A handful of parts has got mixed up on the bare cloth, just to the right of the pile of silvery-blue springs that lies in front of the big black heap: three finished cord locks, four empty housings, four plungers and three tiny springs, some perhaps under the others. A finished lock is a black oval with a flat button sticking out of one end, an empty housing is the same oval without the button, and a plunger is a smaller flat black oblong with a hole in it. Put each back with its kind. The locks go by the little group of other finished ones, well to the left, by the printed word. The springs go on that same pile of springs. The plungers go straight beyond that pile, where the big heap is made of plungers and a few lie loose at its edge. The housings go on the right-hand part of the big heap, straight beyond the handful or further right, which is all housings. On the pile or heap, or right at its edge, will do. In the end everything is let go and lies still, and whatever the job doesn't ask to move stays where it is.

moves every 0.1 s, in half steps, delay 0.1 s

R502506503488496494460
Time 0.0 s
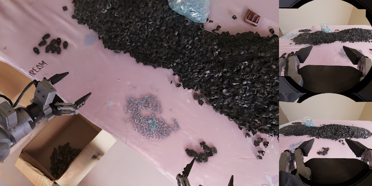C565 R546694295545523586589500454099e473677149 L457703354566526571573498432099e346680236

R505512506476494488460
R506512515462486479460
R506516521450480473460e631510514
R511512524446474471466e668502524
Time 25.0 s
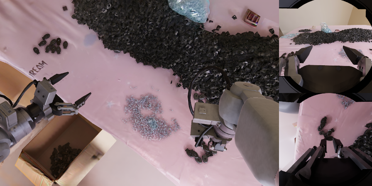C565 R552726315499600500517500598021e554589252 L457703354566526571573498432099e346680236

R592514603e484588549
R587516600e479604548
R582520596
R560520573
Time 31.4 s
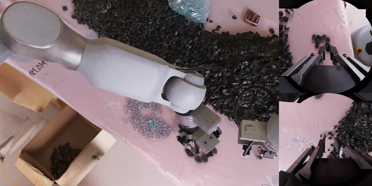C565 R585721313515597519515478596029e564590232 L540729311522594475425500434015e444621339

L499482496
L499492498
hold
hold
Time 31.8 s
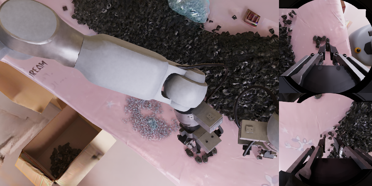C565 R585721313515597519515478596029e564590232 L540726310522594474425500434015e442619340

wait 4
L478496517
L456492531
L422492556503500500490
L400496563
L386500571501502502490
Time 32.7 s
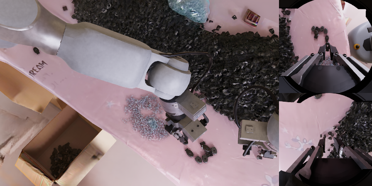C565 R585721313515597519515478596029e564590232 L529725319522594475425500433015e432616346

L384502569502502503490
L384502569e395490526
L386504571e393496520
L387506570500500503490
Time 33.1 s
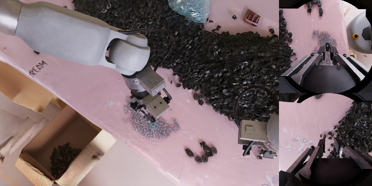C565 R585721313515597519515478596029e564590232 L505725336521595477425500434015e410612352

L387506570
L387504572
L384506575503500500490e399504496
L386508575e404510489
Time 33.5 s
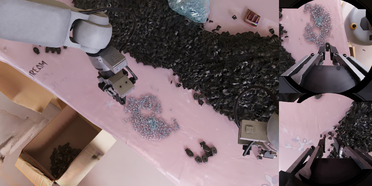C565 R585721313515597519515478596029e564590232 L481726351520595477425500434015e390610353

L391508572501500502490
L389512576
L387510582
L382512583502498503490e432518479
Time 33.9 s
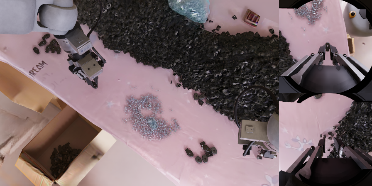C565 R585721313515597519515478596029e564590232 L458727366519596478424500435015e373611350

L384514585e439522478
L390518580
L385520584504496502490
L386524581502496503490
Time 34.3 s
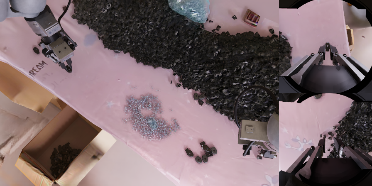C565 R585721313515597519515478596029e564590232 L434730383518596479424500435015e362614347

L391530574
L419532558502498503490e493528498
L443534540e496528498
L479520516500498500514
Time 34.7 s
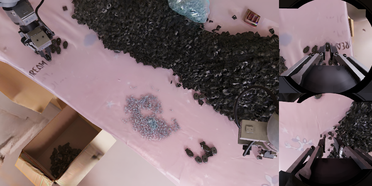C565 R585721313515597519515478596029e564590232 L416736395517597480425500434015e359617345

L493506508500498500509
L504500505502500499506
hold
hold
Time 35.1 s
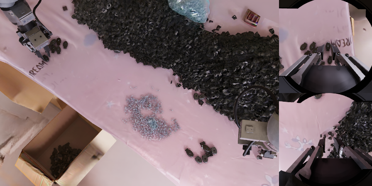C565 R585721313515597519515478596029e564590232 L414737397517597481425500433023e359619345

hold
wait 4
R470504500495498504490 L500484500
R441508502492494506490 L500468500
R393516508486488511493 L500444500
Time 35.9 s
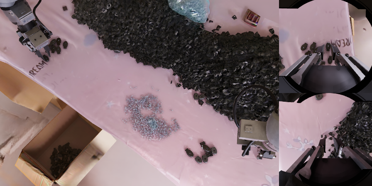C565 R583721313514597517515480597024e564590234 L414736397517597481425500434023e358618345

R364524505482486513500 L502432499
R355530506482484516500e484522549 L503440500
R360532503482486516500e486532548 L503456500
R395530504487490512500 L499480498
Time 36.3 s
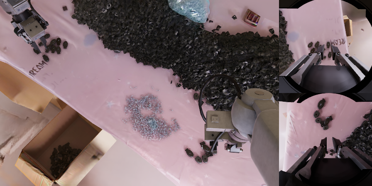C565 R558725314504600506508493599020e561592242 L414724397517597481425500434023e355614343

R425528504492492509500 L500492500
R467518500495496504500
R487506500
hold
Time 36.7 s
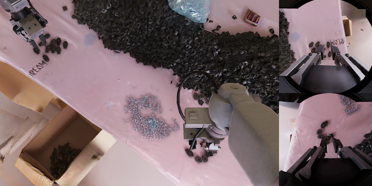C565 R546729314500600501504499600020e559595248 L414722397517597481425500434023e354613343

hold
hold
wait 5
R499510498508500501500
R500518497517500500500
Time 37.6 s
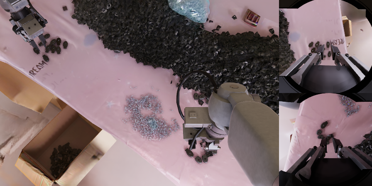C565 R546729315499600503503498600020e559596248 L414722397517597481425500434023e354613343

R502522489510500500500
R496524488
R498520497
R503518500
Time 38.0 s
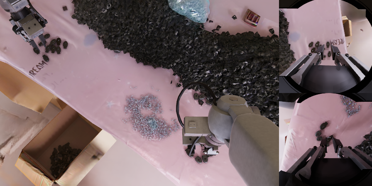C565 R545733314499600508504492600020e561597245 L414722397517597481425500434023e354613343

R503516500
R503514500
R502508499499500498479
R503504498499500498479
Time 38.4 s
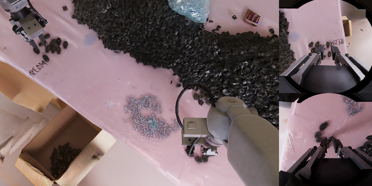C565 R545735314499600508504492600016e561599246 L414722397517597481425500434023e354613343

R503502498500500500489
R503502498500500500490
R503502498499500498490
R505490496
R503480498
R502462499
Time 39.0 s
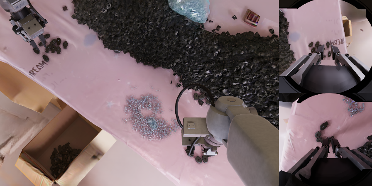C565 R545735314499600507503493600011e560598246 L414722397517597481425500434023e354613343

R500454497e510478473
R499458498e510482473
R497468500
R497484500
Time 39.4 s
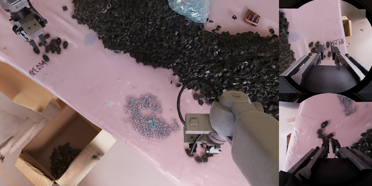C565 R546727314500600507503493600011e561595243 L414722397517597481425500434023e354613343

R498494501
hold
hold
R479500508500498500490
R457500520500496500490
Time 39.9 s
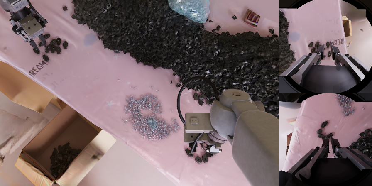C565 R546726314500600508503492600011e561594243 L414722397517597481425500434023e354613343

R422506536497488500490
R404514545496486501490
R392520553494484502490
R395522556494484499490e455546574
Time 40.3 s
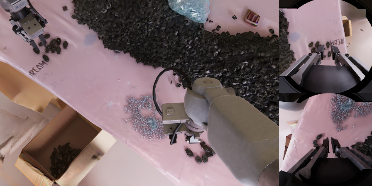C565 R530727321499600505495495600011e556596253 L414722397517597481425500434023e354613343

R401526554494486499490e458554567
R406530551497488502490
R439528538498492501490
R465526524
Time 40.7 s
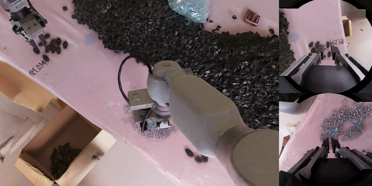C565 R511733330499600501486498599011e547605266 L414722397517597481425500434023e354613343

R488516511e495530506
R495506504e502520499
hold
hold
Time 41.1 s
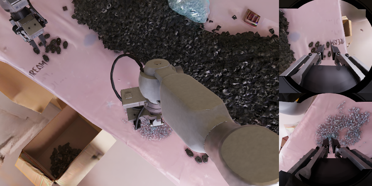C565 R507735332499600501485499599011e545609269 L414722397517597481425500434023e354613343

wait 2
R501500502500500500514
R501500502500500500509
R501500502500500500506
hold
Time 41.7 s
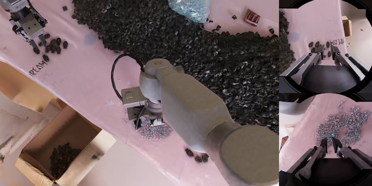C565 R508735333499600501485499599019e545609269 L414722397517597481425500434023e354613343

hold
hold
R517486492500498500500
R534470485500496500500
R578464467500492497516
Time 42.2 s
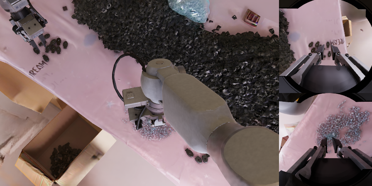C565 R510734332498600501484499599019e547608266 L414722397517597481425500434023e354613343

R607468450499488498516e561478424
R629478438499488498511e567490410
R626484441501488502500
R618492441500488500500
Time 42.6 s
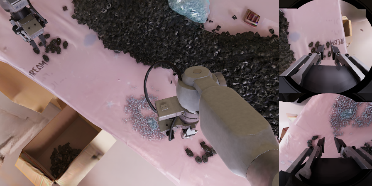C565 R532728322499600501475499597034e557604253 L414722397517597481425500434023e354613343

R621498442500490500500
R590506457500492500500
R568510471499496498500e518514464
R527508490e510514483
